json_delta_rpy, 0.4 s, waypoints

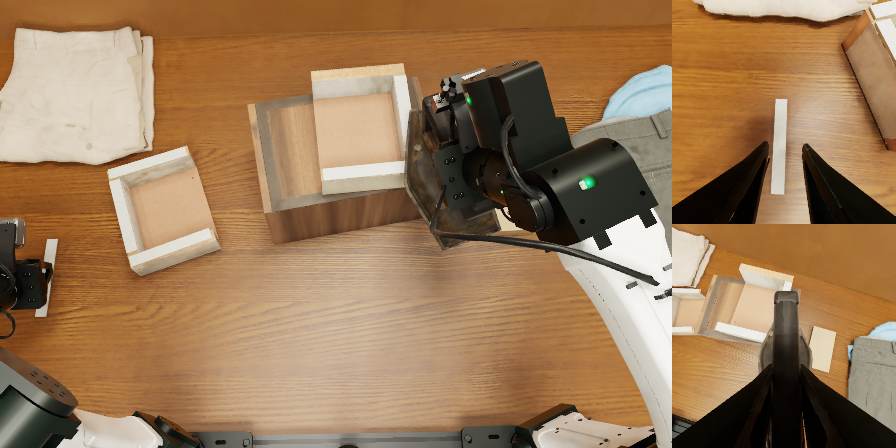R 330 -123 308, 55 13 -83, 30 -95 5, 26. L 277 494 54, 55 -1 -84, 1 -100 2, 36. Camera 27 23 907, 35 0 -94, -2 -100 -1

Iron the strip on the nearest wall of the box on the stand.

{"right": {"position": {"x": -3.1, "y": -65.6, "z": 6.2}, "rotation": {"roll": 2.9, "pitch": -4.7, "yaw": -5.3}, "grip": 0.00}, "left": {"position": {"x": 1.0, "y": 0.5, "z": 0.5}, "rotation": {"roll": 0.4, "pitch": -0.2, "yaw": 0.2}, "grip": 0.38}}
